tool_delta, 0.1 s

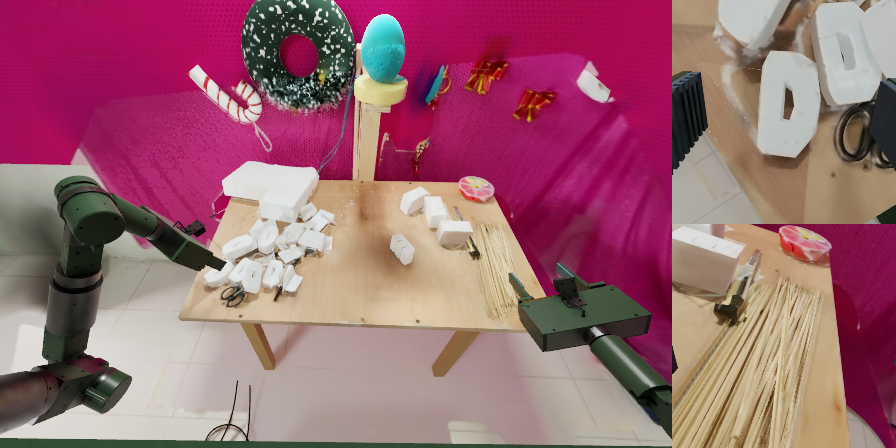R 407 494 334, 2 32 95, 96 -28 8, 86. L -288 517 403, 24 91 33, 80 0 -60, 70. Base. Head 0 46. Camera 608, 0 72 70, 100 0 0

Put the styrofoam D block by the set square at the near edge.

R500500500500500500500 L501508509495497509499 B500500500
